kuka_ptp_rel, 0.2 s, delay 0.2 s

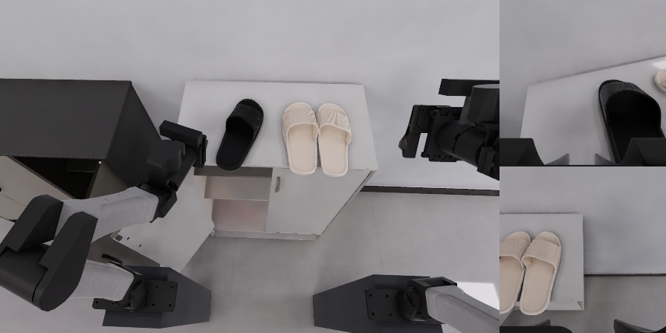R joints 8 66 73 -49 6 5, 298 -305 211, 74 0 -68, 0 -100 0, 73. L joints -21 87 29 43 -6 3, 391 200 57, 94 -25 -25, -28 -96 -8, 29. Camera -33 37 736, 46 3 -89, 4 -100 -1

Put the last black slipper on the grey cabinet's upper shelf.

R: GRIP(74.0)
L: PTP_REL {A1 -1.20, A2 2.37, A3 0.57, A4 2.35, A5 -1.01, A6 0.14}
L: GRIP(30.6)
